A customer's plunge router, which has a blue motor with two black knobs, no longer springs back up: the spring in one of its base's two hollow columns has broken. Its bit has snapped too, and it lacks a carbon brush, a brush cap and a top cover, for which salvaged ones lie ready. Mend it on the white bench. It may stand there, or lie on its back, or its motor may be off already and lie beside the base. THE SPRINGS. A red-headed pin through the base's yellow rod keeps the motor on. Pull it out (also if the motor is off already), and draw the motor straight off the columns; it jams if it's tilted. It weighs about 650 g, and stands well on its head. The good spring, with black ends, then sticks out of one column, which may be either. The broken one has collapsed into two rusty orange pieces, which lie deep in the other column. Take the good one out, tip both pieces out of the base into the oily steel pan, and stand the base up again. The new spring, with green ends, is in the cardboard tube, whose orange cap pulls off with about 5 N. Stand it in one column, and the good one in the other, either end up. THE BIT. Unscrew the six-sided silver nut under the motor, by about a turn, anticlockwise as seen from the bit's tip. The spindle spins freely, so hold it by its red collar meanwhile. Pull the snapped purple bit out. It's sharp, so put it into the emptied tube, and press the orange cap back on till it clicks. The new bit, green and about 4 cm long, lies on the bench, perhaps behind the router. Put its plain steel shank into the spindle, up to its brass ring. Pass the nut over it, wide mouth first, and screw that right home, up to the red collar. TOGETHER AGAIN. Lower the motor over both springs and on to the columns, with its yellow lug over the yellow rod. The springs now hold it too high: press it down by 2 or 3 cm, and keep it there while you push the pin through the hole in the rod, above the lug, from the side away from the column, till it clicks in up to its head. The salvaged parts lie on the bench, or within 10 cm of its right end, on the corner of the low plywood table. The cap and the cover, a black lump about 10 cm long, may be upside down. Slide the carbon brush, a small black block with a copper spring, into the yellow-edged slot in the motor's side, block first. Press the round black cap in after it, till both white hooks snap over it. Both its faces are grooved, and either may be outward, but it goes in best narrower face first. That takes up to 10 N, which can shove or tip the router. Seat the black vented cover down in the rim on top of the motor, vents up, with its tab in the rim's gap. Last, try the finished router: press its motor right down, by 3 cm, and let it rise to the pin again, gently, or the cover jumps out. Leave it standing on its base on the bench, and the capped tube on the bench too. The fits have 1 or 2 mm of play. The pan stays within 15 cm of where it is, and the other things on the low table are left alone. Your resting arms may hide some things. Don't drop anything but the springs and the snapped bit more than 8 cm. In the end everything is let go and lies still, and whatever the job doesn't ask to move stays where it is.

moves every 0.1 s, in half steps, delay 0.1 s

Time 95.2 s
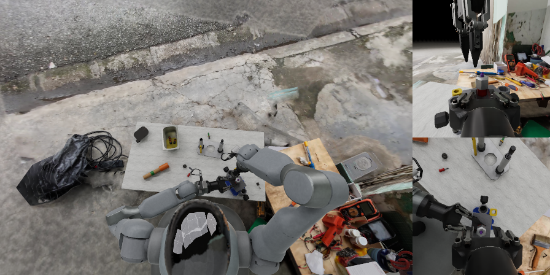C567 R545782311498600498576503565048e571632268 L549801308594525522523501403026e397777251

R510500485501508497500
R510500490501506497500
R510498492501506497500
R508498493502506499500
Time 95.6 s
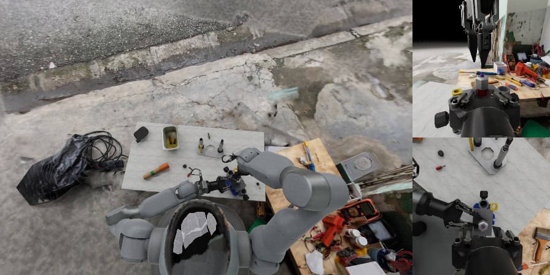C567 R546782308500600497580502560048e570630266 L549801308594525522523501403026e397777251

R508498493502506499500
R507500492501506497500
R505500497
R505498502
